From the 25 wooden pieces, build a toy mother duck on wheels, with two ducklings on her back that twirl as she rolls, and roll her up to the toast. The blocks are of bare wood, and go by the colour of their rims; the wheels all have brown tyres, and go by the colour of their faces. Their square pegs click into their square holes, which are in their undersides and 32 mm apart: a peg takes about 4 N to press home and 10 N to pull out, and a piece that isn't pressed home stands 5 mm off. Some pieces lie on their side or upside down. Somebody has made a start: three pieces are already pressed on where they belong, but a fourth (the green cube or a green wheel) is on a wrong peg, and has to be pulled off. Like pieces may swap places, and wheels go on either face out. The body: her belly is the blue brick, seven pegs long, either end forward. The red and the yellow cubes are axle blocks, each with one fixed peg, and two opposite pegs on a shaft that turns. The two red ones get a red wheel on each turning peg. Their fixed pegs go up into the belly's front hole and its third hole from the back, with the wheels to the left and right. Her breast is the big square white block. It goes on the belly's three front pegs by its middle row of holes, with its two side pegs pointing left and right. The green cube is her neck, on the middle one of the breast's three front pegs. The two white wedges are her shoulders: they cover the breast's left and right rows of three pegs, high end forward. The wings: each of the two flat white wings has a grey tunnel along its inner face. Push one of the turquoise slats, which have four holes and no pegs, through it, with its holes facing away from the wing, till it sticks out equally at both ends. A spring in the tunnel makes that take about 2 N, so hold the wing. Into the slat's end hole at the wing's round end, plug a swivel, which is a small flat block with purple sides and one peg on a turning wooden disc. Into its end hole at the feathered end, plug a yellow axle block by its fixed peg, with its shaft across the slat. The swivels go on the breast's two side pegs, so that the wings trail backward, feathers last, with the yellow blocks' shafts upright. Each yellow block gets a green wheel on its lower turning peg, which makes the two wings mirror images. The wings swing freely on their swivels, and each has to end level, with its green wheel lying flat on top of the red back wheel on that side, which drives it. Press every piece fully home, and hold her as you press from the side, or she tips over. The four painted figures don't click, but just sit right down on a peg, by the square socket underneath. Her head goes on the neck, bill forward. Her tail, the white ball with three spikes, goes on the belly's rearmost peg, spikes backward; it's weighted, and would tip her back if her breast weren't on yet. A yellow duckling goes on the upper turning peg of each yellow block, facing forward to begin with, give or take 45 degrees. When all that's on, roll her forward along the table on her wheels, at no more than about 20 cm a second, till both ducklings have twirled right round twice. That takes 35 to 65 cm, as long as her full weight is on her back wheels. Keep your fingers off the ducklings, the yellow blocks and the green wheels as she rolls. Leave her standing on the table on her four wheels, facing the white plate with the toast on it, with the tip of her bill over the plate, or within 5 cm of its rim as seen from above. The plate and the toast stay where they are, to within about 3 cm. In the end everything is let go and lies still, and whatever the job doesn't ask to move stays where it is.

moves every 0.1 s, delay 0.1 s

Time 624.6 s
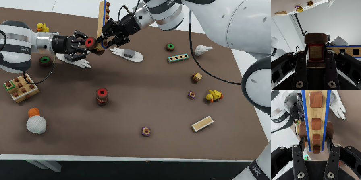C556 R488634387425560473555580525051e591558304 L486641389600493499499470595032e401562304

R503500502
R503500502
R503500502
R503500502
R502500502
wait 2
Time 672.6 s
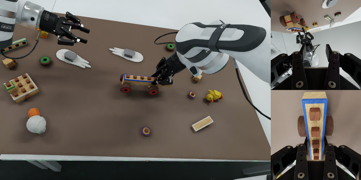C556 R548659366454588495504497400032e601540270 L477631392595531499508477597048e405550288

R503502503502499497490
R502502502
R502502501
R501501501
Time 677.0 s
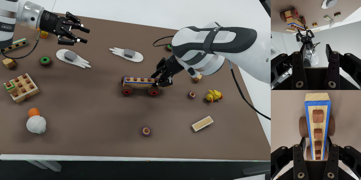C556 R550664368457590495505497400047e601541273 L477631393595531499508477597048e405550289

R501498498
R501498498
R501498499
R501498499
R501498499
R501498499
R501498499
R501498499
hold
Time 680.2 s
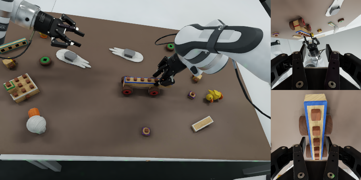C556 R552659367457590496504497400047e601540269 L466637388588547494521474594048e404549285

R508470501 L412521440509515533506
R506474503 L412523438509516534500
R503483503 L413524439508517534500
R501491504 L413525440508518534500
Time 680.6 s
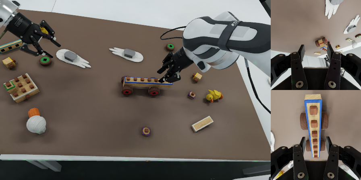C556 R554651367457590496504498400047e603539265 L441644373567573486544476586054e403544274

R500496505 L413525441507519533500
R499499505 L411525442506520533500
R499499505 L418522447505518530500
R499499505 L426519452505516527500
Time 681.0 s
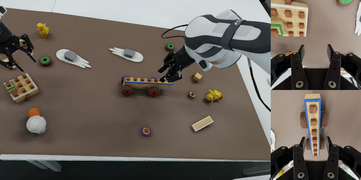C556 R554650367457590496504497400047e603539263 L418652358538590479566489574054e403541263

R499500505 L446514464504512520500
R498502504 L462511472504508515500
R498503503 L476512480503505510500
R498504502 L483514485502503508500
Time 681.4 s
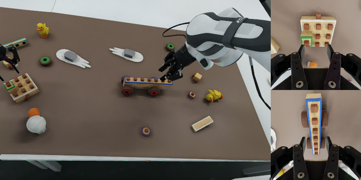C556 R555649367457590496504497400047e603539264 L408656351523595479573497568054e403540257

R498504502 L486514488501503506500
R498503502 L488512489501502506500
R499501501 L488508492501502505500
L489505493501502505500
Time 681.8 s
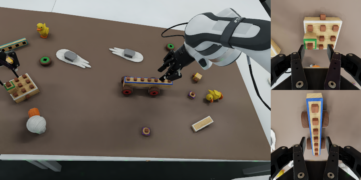C556 R554651368457590495504496400047e603539265 L407660349522595480574497568054e403540256

L489502494501502505500
L489501495501502505500
L489501495501502505500
L489501495501502505500
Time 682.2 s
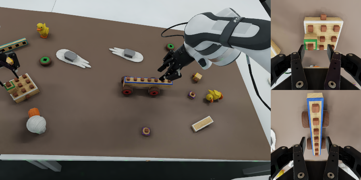C556 R554651368457590495504496400047e602539265 L407660349522595480574497567054e403540256

L490500495501501504500
L493499495500501503500
L495498496
L497498498
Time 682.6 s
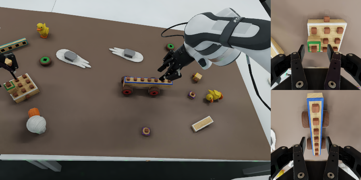C556 R554651368457590495504496400047e602539265 L405661348518596480576500565054e404540255

L499498499
hold
hold
hold
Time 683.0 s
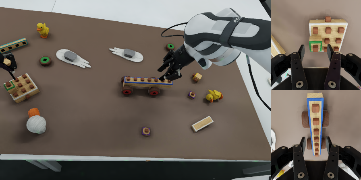C556 R554651368457590495504496400047e602539265 L404660348518596480576500566054e404540255

hold
hold
hold
hold
L501505498
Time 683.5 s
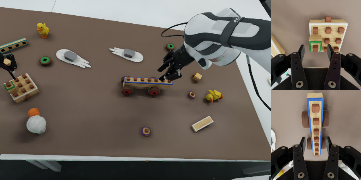C556 R554650368457590495504496400047e602539265 L404660347518596480575500566054e404540255

L502510497
L502510498
L502512499
L502513501
L502514503
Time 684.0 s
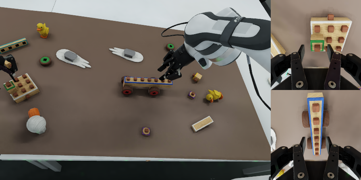C556 R554650368457590495504497400047e603539265 L405662345518596479575501566054e404540255

L502513504
L502513504
L503514504
L503513505
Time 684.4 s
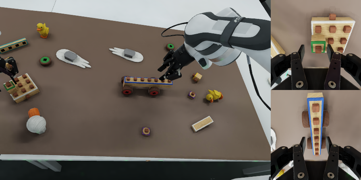C556 R554650368457590495504497400047e603539265 L405665345517596479575501566054e404540255

L503512505
L503510506
L503508506
L503507506
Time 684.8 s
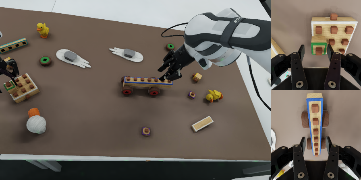C556 R554650368457590495504497400047e603539265 L405666344517596479575501566054e404540256

L503507507
L503507507
L503506505
L503504504
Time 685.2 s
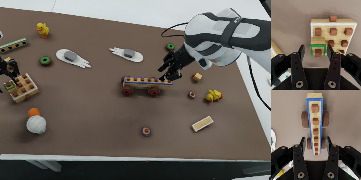C556 R554650368457590495504497400047e603539265 L405667345517596479575501566054e404540256

L503502503500499499460
L503499503501499499460
L503498502501499499460
L503499500500499499462
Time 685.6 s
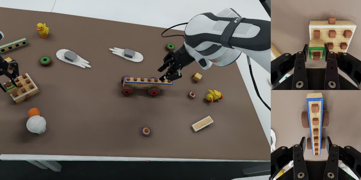C556 R554650368457590495504497400047e603539265 L405668346517596480575501566032e404540257

L503499500500499499468
L503499500500499499468
L503499500500499499468
L502499500
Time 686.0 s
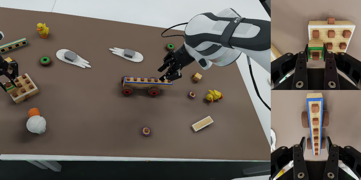C556 R554650368457590495504497400047e603539265 L405668346517596480575501566032e404540257

L502499500
hold
hold
hold
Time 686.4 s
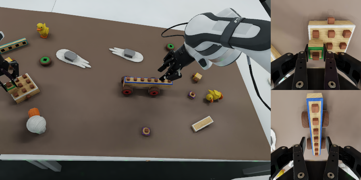C556 R554650368457590495504497400047e603539265 L406668346518596480575500567032e404540257

hold
hold
L498499499
L498499499
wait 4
L500495499
L500492499
L507484500
L514477501
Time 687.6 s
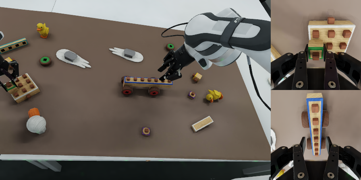C556 R554650368457590495504497400047e603539265 L406668346518596480574500567032e404540257

L528473504500503500490
L539473506500503500490
L537477505500503500490
L540483506500504501490
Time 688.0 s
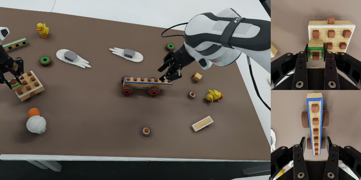C556 R554650368457590495504497400047e603539265 L415662347518596479577500564032e405540255

L542486506500506501490
L540489506500506500490
L543491507500507500490
L545494508499508500490
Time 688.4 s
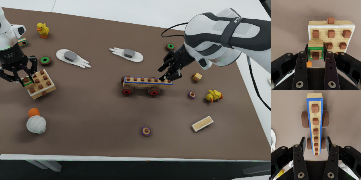C556 R554650368457590495504497400047e603539265 L426659348516597480581499558032e406540255

L542496509498508500490
L545498510498508500490
L546500512498509500490
L543500512498508500490
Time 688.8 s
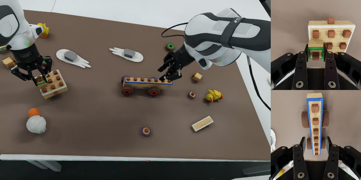C556 R554650368457590495504497400047e603539265 L439658350513597479587499550032e408540258

L545500512498508500490
L547500512498507501490
L543500511498506501490
L541499511498505501490
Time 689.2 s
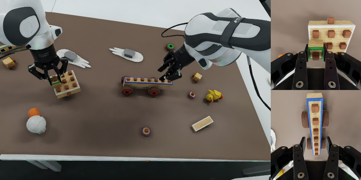C556 R554650368457590495504497400047e603539265 L452658351512597477590498543032e410541263

L536499511498504501490
L531499511498503502490
L524500510499502502490
L518501509499502502490
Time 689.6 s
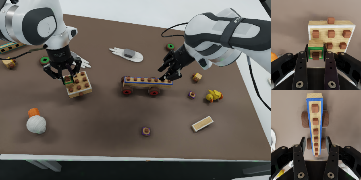C556 R554650368457590495504497400047e603539265 L463658353513596476592498539032e412543268

L509505508499502503490
L504508507499501503490
L500507507500501503490
L499508507500500503490
